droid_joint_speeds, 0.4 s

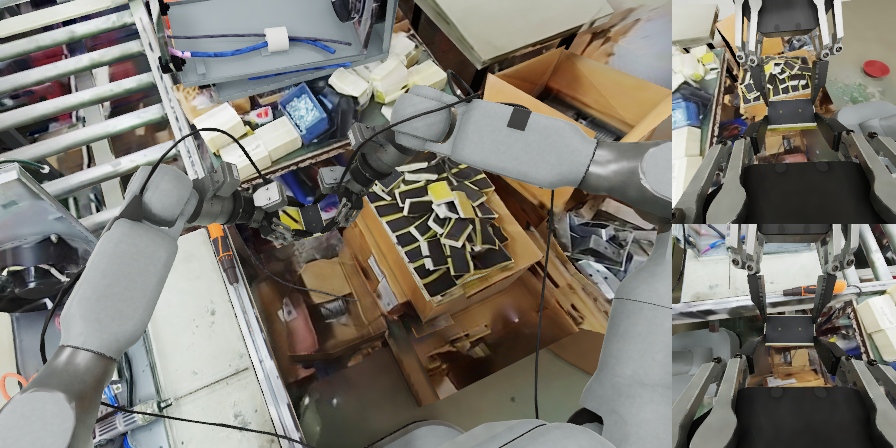R joints 53 51 -87 83 71 -30 -52, 544 -29 220, 7 57 -82, 99 -14 -1, 67. L joints -40 -55 76 -71 -63 13 67, 548 0 220, -9 -70 -71, -99 13 0, 63. Camera 164 103 1012, 40 -18 -90, -40 -91 0

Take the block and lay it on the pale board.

[0.13, 0.02, -0.17, 0.00, 0.12, 0.08, 0.01, 0.14, 0.00, 0.02, 0.00, 0.00, 0.01, -0.01, 0.01, 0.46]
